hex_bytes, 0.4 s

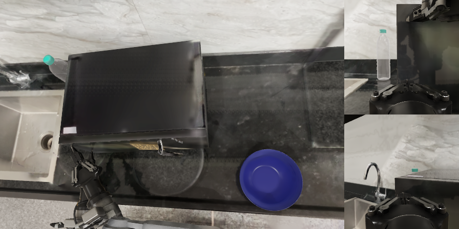R -429 673 105, -55 0 83, 83 0 55, 0. L -435 804 104, 1 0 100, 100 0 -1, 0. Camera 885, -17 95 27, 98 17 0

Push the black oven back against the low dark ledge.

7FE7CA7C6816805806FFF7FD8017F6800800800FFF
